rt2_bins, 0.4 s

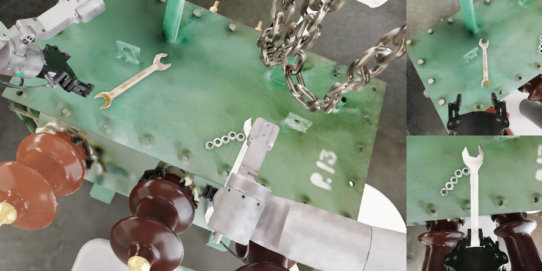R 330 -58 33, 25 -4 -97, -13 -99 0, 16. L 448 280 101, 40 -26 -88, -54 -84 0, 69. Camera 142 49 849, 34 -4 -94, 30 -94 14

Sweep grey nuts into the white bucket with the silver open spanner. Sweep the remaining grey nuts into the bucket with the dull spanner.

0 137 170 128 128 128 146 255 128 127 128 128 128 128 0
